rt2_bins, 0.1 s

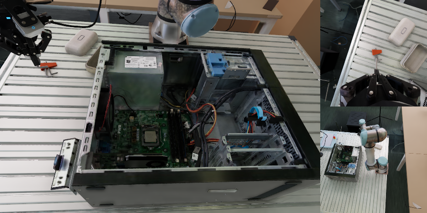R 287 -411 90, 0 0 -100, -30 95 0, 3. Camera 735 -123 484, -59 11 -80, 5 99 10

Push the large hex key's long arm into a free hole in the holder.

0 128 128 128 128 128 128 255
